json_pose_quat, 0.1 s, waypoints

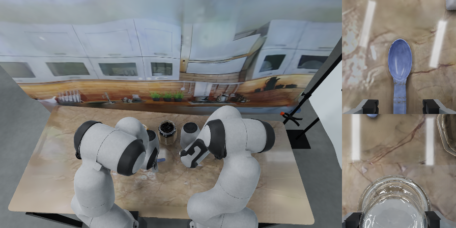R 385 -128 48, 0 0 -100, 100 1 0, 62. L 338 71 55, 0 0 -100, 98 22 0, 45. Camera -117 -39 1191, 56 0 -83, 0 -100 0
{"right": {"position": [0.385, -0.128, 0.048], "rotation": [0.000, -0.703, -0.712, -0.001], "gripper": 0.062}, "left": {"position": [0.338, 0.071, 0.055], "rotation": [0.001, 0.624, 0.782, -0.001], "gripper": 0.045}}

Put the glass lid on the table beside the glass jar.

{"right": {"position": [0.386, -0.127, 0.047], "gripper": 0.052}, "left": {"position": [0.337, 0.070, 0.055], "rotation": [0.001, 0.623, 0.782, -0.001]}}
